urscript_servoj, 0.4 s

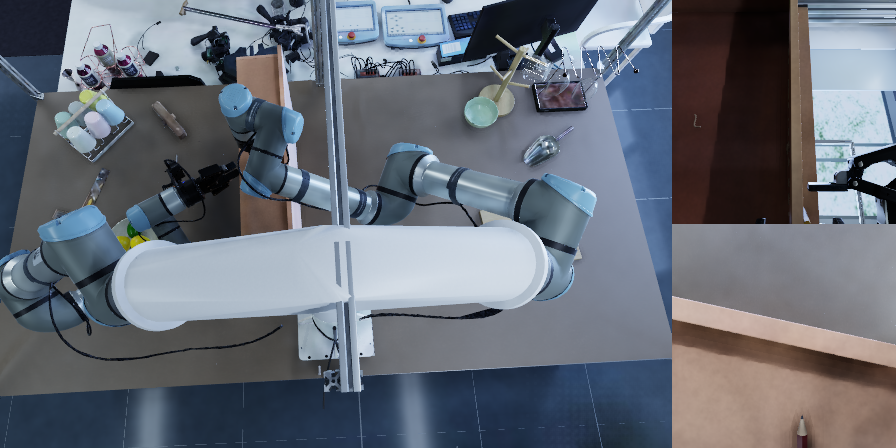R joints 33 3 72 -126 112 141, 427 193 437, 0 -1 -100, -97 -24 1, 48. L joints -40 -87 -110 -201 -91 -116, 410 271 415, 47 -88 -1, 0 -1 100, 49. Camera -170 -5 1633, 31 -1 -95, -6 -100 0
servoj([0.5707, 0.0604, 1.2629, -2.2062, 1.9461, 2.4635]) # right
rq_move(115) # right
servoj([-0.6907, -1.5237, -1.9244, -3.5158, -1.5936, -2.0212]) # left
rq_move(114) # left

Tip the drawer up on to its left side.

servoj([0.5920, 0.1111, 1.2584, -2.2500, 1.9647, 2.4494]) # right
rq_move(115) # left
